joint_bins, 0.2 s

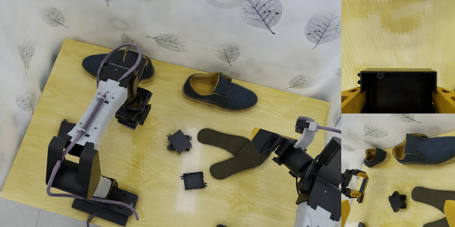R joints -13 64 56 -45 -51 7, 286 -157 246, 53 69 -49, 24 -68 -69, 94. L joints 1 90 69 -70 9 -84, 265 207 116, -3 -15 -99, 100 -9 -2, 64. Camera 29 23 1051, 27 9 -96, 32 -95 0

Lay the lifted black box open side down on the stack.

140 120 90 201 112 177 242 124 132 136 124 153 133 63
